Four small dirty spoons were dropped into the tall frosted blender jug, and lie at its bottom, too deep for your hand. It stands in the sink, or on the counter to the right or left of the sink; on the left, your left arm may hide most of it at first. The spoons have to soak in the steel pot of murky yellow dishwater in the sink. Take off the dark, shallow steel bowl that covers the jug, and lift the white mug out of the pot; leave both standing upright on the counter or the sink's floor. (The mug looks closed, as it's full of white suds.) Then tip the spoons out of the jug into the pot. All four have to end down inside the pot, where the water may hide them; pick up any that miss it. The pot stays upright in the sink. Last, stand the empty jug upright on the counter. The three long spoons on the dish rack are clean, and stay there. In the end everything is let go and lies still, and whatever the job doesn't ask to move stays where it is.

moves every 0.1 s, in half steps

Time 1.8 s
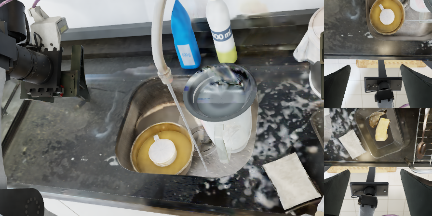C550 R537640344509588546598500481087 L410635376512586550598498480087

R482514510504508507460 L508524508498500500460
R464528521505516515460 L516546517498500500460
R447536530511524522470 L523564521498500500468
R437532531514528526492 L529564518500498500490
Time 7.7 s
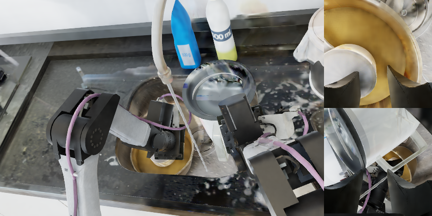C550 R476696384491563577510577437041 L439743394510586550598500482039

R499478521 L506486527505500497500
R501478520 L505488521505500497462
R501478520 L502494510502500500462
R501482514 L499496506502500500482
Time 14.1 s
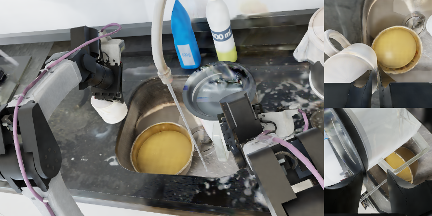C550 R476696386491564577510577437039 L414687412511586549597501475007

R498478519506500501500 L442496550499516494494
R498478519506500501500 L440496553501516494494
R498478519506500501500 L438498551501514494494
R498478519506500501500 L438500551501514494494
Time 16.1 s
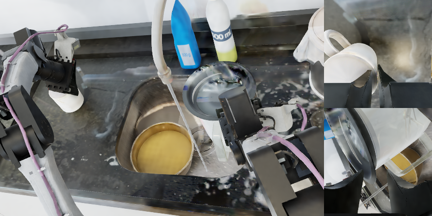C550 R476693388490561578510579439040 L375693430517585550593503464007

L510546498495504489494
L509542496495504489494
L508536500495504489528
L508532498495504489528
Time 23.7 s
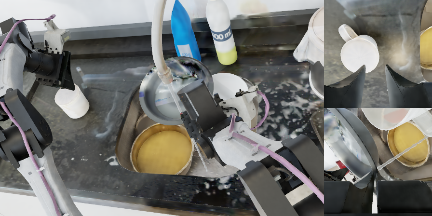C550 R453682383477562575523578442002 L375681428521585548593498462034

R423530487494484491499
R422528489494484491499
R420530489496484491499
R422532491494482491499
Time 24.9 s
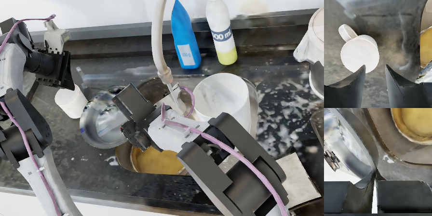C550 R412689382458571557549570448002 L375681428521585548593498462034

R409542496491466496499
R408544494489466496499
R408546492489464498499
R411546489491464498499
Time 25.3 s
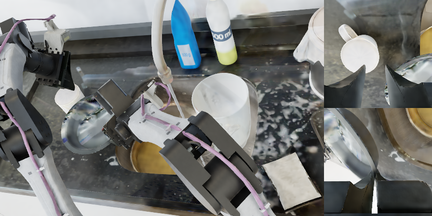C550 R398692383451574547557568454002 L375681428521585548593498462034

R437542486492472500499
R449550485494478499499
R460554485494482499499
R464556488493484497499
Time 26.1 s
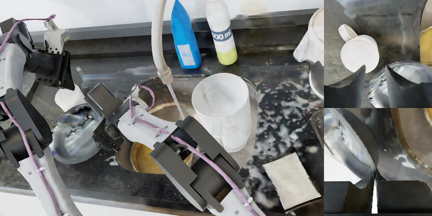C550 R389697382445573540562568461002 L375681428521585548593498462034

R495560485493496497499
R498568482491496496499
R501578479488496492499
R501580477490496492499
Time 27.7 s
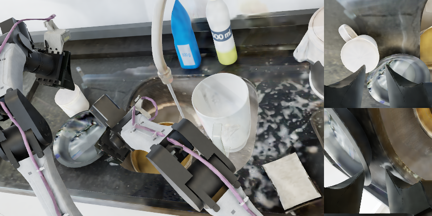C550 R388708380445576536564565460035 L375681428521585548593498462034

R500492502
R501492504
R500492502
R500492502
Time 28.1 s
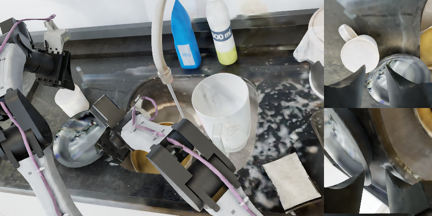C550 R388708380445575536564566460035 L375681428521585548593498462034

R500492502
R500492502
R500492502
R500492502
R508468498500500500506 L525502492503510493500
R513444493500500500506 L550504485506518488500
R522420487500500502508 L572506475507528484500
R527400484503500503505 L586506474510534479500
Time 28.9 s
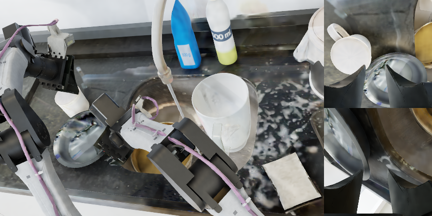C550 R390704377447577534565563458043 L380683424527584547590495457034

R541408474 L599510476512538479500
R554426467501500504500 L601516475511538477500
R567450462 L598522472511538477500
R570462466498500502500 L596524472511538477500
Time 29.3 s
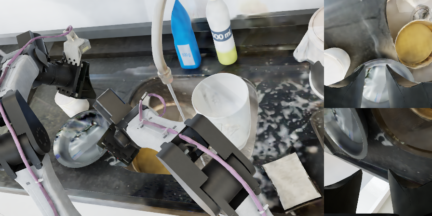C550 R399696370447578533565563457044 L393686419542578546581490443034

R572462463 L596524470511538477500
R570458464501498504500 L595522468511538477500
R568454464501498504500 L595522466511538477500
R568452464 L593522467511536475500
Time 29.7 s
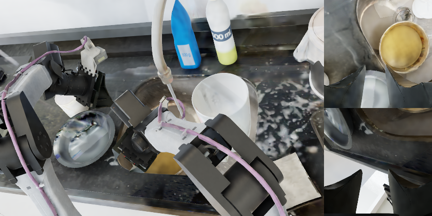C550 R411693363447579530565561454044 L406691413556572542570486430034

R568452464503496503500 L593524467513536475500
R568452464503496503500 L592524465513536475500
R568450466505494503500 L594524460511536475500
R570452466502494502500 L591522459511536477500
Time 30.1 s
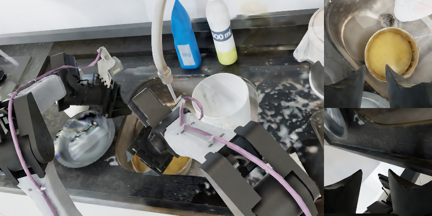C550 R423686356446579530564562454044 L418696406569564536557484419034

R570452466504494501500 L591520459513536477500
R570452466504494501500 L589520457513534475500
R570454466504494501500 L588522455513534475500
R571454468504494501500 L588522453511534475500
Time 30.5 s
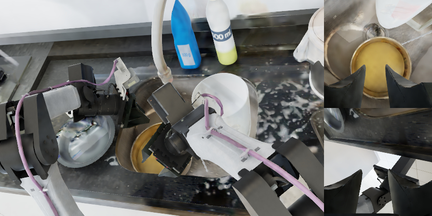C550 R434680351446578530564562454044 L429701400579555528542485411034

R571456468506492501500 L587522451511534475500
R568456466506492501500 L585524452510534473500
R568458464506492501500 L583528448508534474500
R568458464506492501500 L582534445506536474500
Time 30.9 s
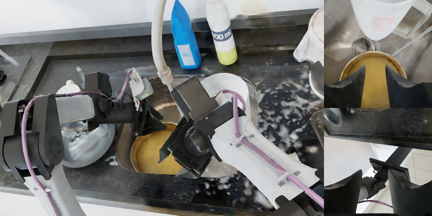C550 R446673345445578530564562455044 L441703394587545520527491404034

R568460464506492501500 L581544441504536472500
R567460462506492501500 L578554437502536473500
R567462460509492502500 L575558434500536471500
R565462461509494502500 L573558432500536471500
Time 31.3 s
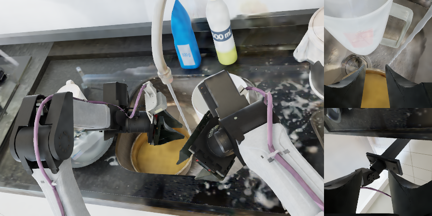C550 R458666339445577531563563455044 L451709387594534508509496401034

R564462459509494502500 L569560433501536469500
R563464459508492500500 L562564431501536467500
R541476472506492501500 L543550443496526474500
R533478474508492500500 L523530456492518483500
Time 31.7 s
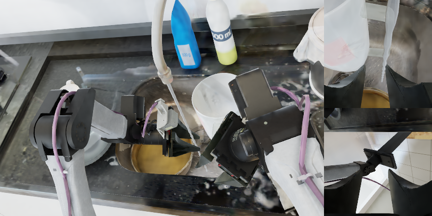C550 R468662333445577533563564456044 L459717380597523496495500400034

R533476474506492501500 L512514473493510489500
R537472473509494502500 L508512480494508491500
R523474485511494502500 L508514482494506493500
R518476488511494502500 L508514480492506494500
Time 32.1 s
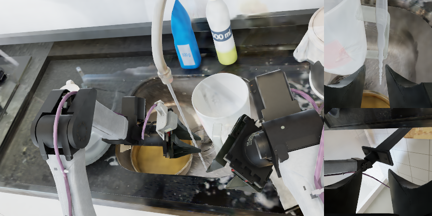C550 R473659330445576534563565457044 L459717379598520494493500400034

R517478486506494501500 L507514484493506495500
R520478487506496501500 L504510489495504497500
R514476491509494502500 L501504496
R513472493511494502500
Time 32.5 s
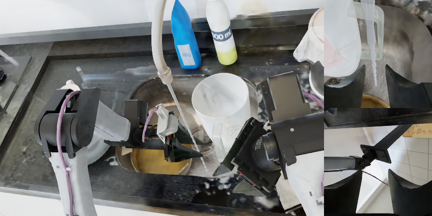C550 R476659327445576533563564456044 L460718377598518491491498400034

R513472493511496502500 L501498504
R513472495511496502500
R511472495511496502500 L501500504
R506474499511496502500 L501500504
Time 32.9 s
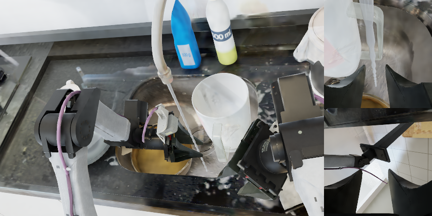C550 R478658325445576534562565457044 L460718377598518491491498400034

R502476502508496500500 L501500504
R500478502508496500500 L501500504
R501478504506496501500 L501500504
R501480504506496501500 L501500504
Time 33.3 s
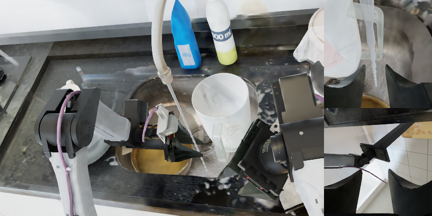C550 R478657325444576535563565458044 L460718377598518491491498400034

R501480504506496501500
R501486504
R500494502
hold
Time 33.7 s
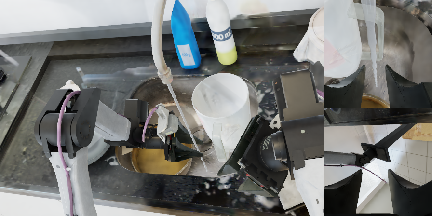C550 R478655325444574536563567461044 L460718377598518491491498400034

hold
hold
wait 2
L523510493498502500500
L546520485498506502500
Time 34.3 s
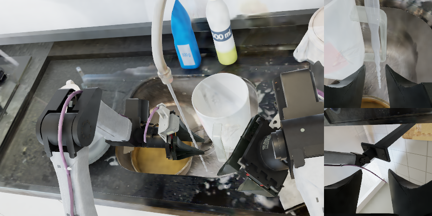C550 R478655325444574536563567461044 L462718378598517490490503401034

L561528470491510504500
L561532464485510505500
L559528472487508505500
L557522481489508505500
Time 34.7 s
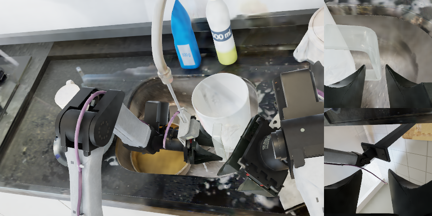C550 R478655325444574536563567461044 L473722373597518482482501402034

L539514491491504504500
L516508496493500504500
L500504502
L497502505
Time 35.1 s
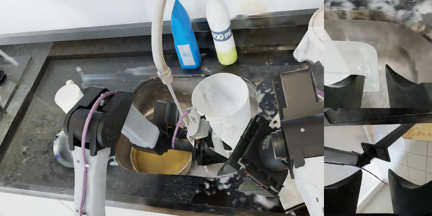C550 R478655325444574536563567461044 L477723372596518479480497402034

L497500505
L497502505
L497502503
L497502503500498500466
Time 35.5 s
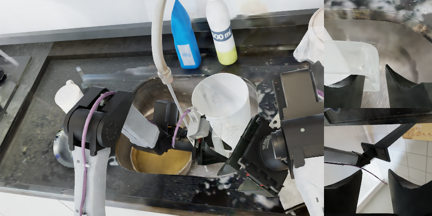C550 R478655325444574536563567461044 L477723372596518480480497402025

L497500503500498500466
L498500500500500500485
L498500500502500500493
L498500500502500500493
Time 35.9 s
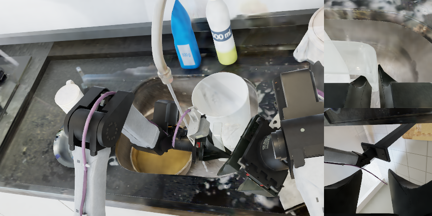C550 R478655325444574536563567461044 L477723372596518480480496402008

L500500500502500500493
L494482499
L486464501
L480442504
L476422512505500497493
L483428516509500494493
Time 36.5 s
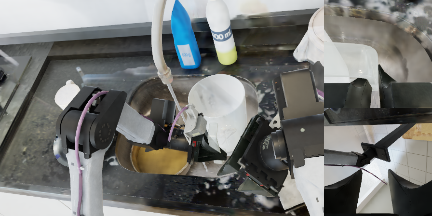C550 R478655325444574536563567461044 L474720370595521479481488403008

L495438522516502490493
L502448520520502489493
L504448520520504489493
L504448520518504490493
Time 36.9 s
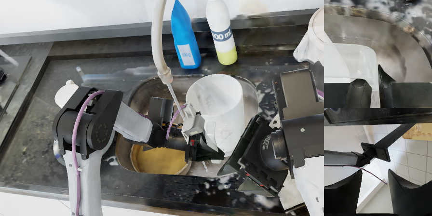C550 R478655325444574536563567461044 L473720370595522479482488402008

L504448520518504488493
L507450521520502487493
L508452519518504488493
L509460510514504489493
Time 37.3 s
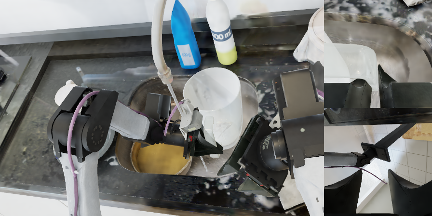C550 R478655325444574536563567461044 L473716373596522481482494402008

L506478501508506492493
L503494497503504493493
L501500496
hold
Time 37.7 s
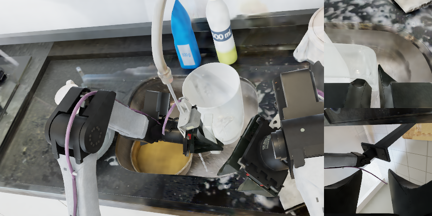C550 R478655325444575536563567461044 L474713373596519480480497402008

L499504496
L500506498
L500506498
L500508498
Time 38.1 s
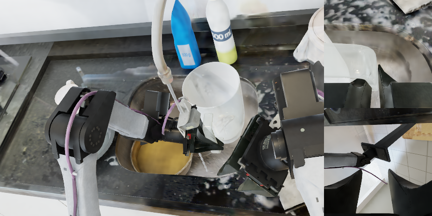C550 R478655325444575536563567461044 L474713373596518480480498402008

L499508496
L499508496
L497508495
L497508495
L497488505484492500493
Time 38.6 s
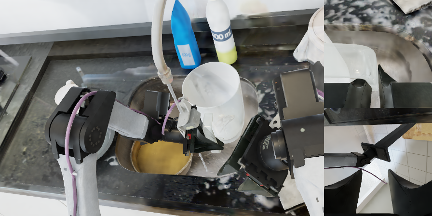C550 R478655325444575536563567461044 L474713374596518480480498402008

L497468513471486498493
L495448522458478495493
L493434522450476495493
L492420518441474495493
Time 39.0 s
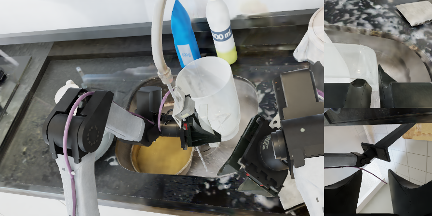C550 R478655325444575536563567461044 L474707378599512488490485402008

L493412516439472495493
L491402514441472493493
L489400515441468493493
L485404514441466491493
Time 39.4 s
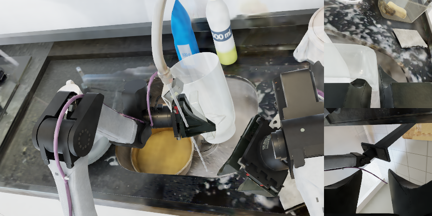C550 R478655325444575536563567461044 L472693380600504497498463407008

L481408515441462491493
L477412517441458491493
L472412521442454489493
L468412524447452485493
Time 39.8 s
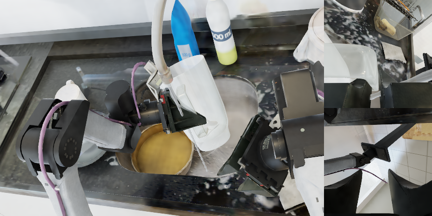C550 R478655325444575536563567461044 L468680379600500509507442419008

L466412524449450485493
L466416524449448483493
L466420524450448480493
L466426524450446477493
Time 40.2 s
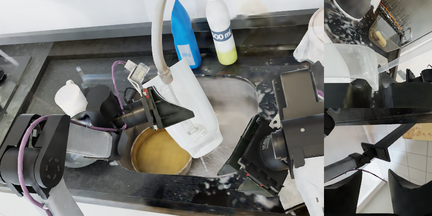C550 R478655325444575536563567461044 L463669378597497524514426434008

L465428524449446475493
L466434522449446475493
L470436521449446473493
L475448518447448473493
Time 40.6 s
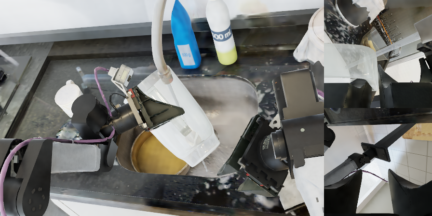C550 R478655325444575536563567461044 L458660376592496540517414452008

L481456517443448474493
L495470515441450476493
L507476515442450478493
L532486513443454484493
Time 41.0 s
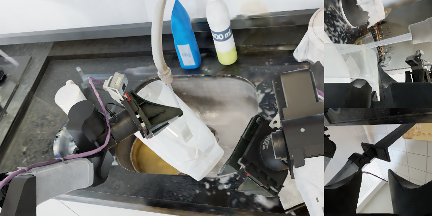C550 R478655325444575536563567461044 L459658374585504553518404478008

L542494515444454490493
L554498521448456497493
L559488526455458500493
L563468533467462501493
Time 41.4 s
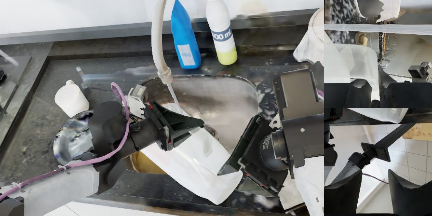C550 R478655325444575536563567461044 L470664369580524555526404505008

L561462533474464502493
L541464538476468495493
L523470546475470489493
L496480556474472483493
